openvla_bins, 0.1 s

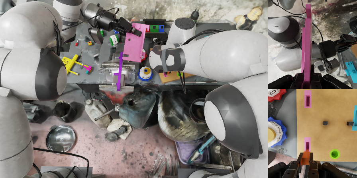R 174 -92 966, 0 38 92, 96 -26 10, 17. L 17 -227 778, 92 40 -4, 0 10 100, 9. Camera 922, 1 -39 -92

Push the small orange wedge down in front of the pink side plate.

128 128 128 128 128 128 0 128 128 128 128 128 128 0
